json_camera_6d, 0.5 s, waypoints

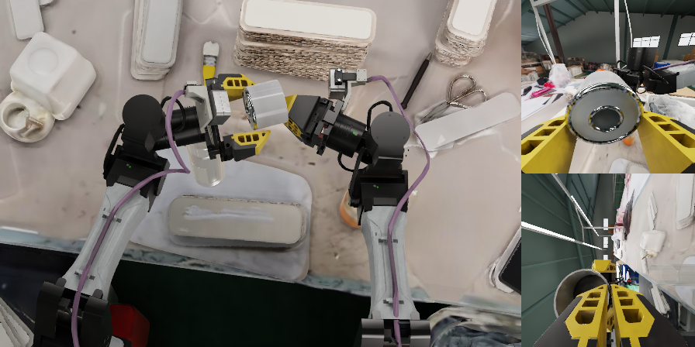R 33 -104 1208, -90 -41 10, -1 25 97, 4. L -4 -94 1190, 98 -19 4, 20 94 -28, 69. Camera 1476, 1 -30 -95
{"right": {"position": [0.033, -0.104, 1.208], "rotation": [0.427, -0.876, 0.226, -0.006, 0.248, 0.969], "gripper": 0.004}, "left": {"position": [-0.004, -0.094, 1.190], "rotation": [-0.019, -0.279, -0.960, 0.195, 0.941, -0.278], "gripper": 0.069}}

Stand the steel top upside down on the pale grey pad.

{"right": {"position": [0.032, -0.103, 1.226], "rotation": [0.438, -0.850, 0.291, -0.010, 0.319, 0.948], "gripper": 0.000}, "left": {"position": [-0.012, -0.091, 1.201], "rotation": [-0.010, -0.314, -0.949, 0.189, 0.932, -0.310], "gripper": 0.094}}
